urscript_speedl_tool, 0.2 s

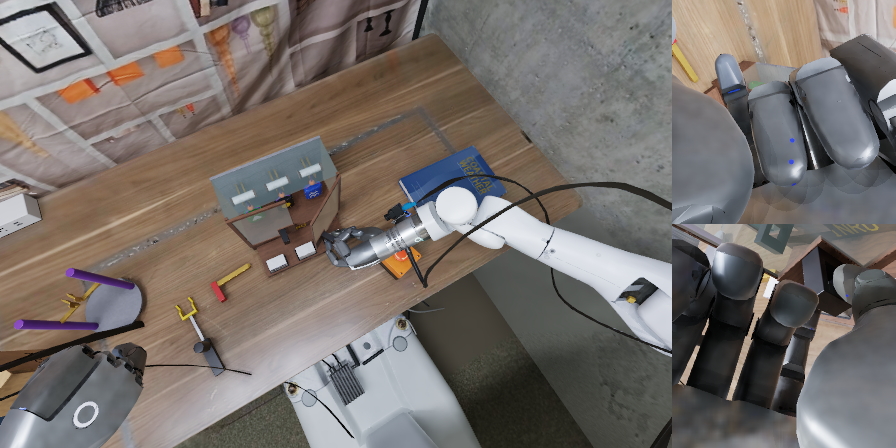R -8 697 206, -79 34 51, 55 1 84, 13, tips -43 -148 235, -43 -170 235, -11 -127 172, 11 -127 167, 23 -134 139. L -299 442 -44, -66 67 33, 45 1 89, 30, tips -72 145 220, -72 185 221, -32 148 128, -13 151 125, 2 166 111. Camera 776, 0 94 33, 100 0 0

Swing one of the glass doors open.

speedl(in_tool([-0.009, 0.011, -0.025, 0.27, -0.02, -0.11]), a=5) # right
rq_move(230) # right
set_thumb([0.000, 0.000, 0.000]) # right
set_index([0.000, 0.000, 0.000]) # right
set_middle([0.000, 0.000, 0.000]) # right
set_ring([0.000, 0.000, 0.000]) # right
set_little([0.000, 0.000, 0.000]) # right
speedl(in_tool([0.000, 0.000, 0.000, 0.00, 0.00, 0.00]), a=5) # left
rq_move(168) # left
set_thumb([0.000, 0.000, 0.000]) # left
set_index([0.000, 0.000, 0.000]) # left
set_middle([0.000, 0.000, 0.000]) # left
set_ring([0.000, 0.000, 0.000]) # left
set_little([0.000, 0.000, 0.000]) # left
